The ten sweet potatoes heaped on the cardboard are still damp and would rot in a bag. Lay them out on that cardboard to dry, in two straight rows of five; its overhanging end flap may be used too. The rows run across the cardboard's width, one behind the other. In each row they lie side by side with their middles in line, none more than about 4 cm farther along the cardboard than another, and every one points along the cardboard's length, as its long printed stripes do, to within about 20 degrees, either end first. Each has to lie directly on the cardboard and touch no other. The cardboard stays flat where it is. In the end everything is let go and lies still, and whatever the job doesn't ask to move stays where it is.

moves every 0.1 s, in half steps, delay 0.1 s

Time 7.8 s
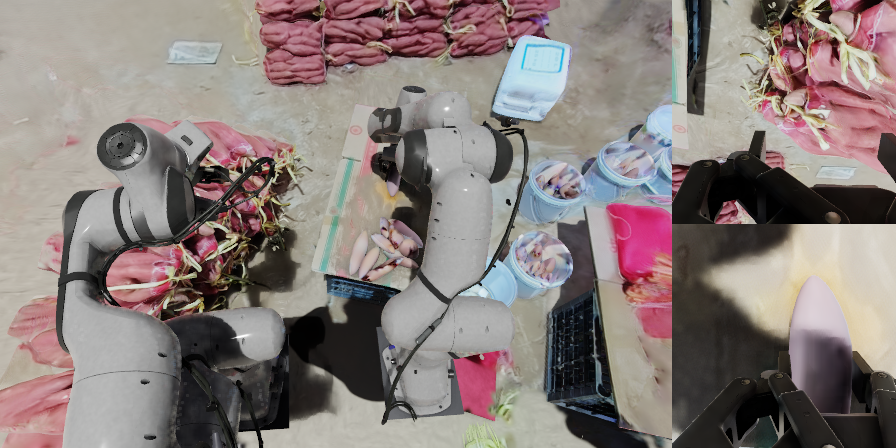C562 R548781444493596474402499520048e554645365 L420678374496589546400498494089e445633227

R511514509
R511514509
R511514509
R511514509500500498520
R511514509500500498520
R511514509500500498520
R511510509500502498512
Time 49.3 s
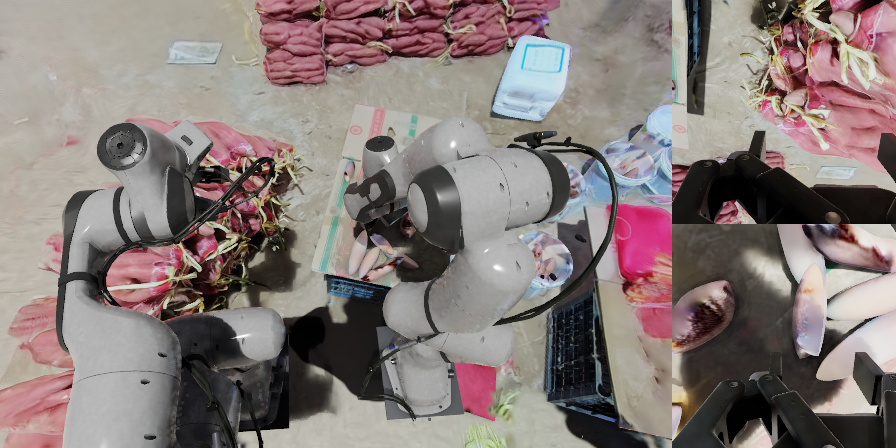C562 R531762388508599489421499438060e550610321 L420678374496589546400498494089e445633227

R498504502
R496504502
R496502504
R496500504
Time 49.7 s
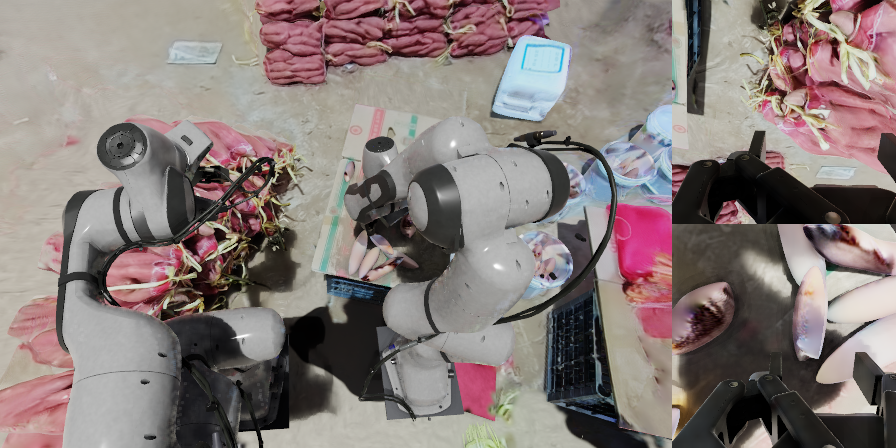C562 R531762388508599488422499438060e550610321 L420678374496589546400498494089e445633227

R497498506
R498498504
hold
hold
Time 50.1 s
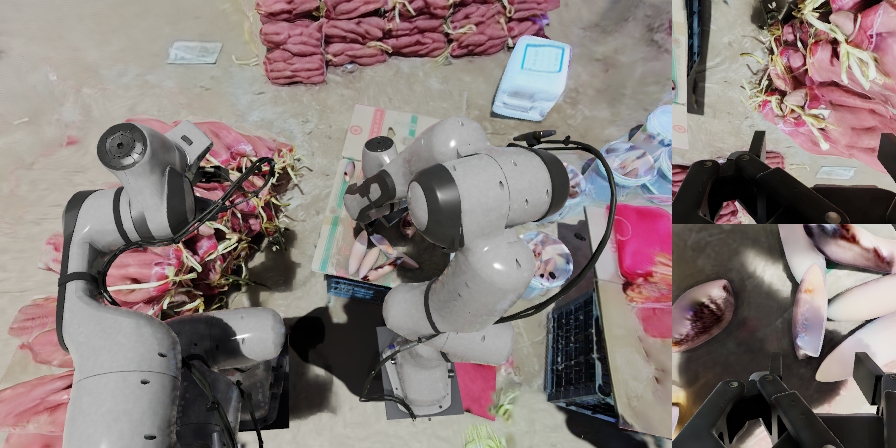C562 R531762388508599488422499437060e550610322 L420678374496589546400498494089e445633227

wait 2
R502528496
R505554492
R507580491502500500500
R503596486
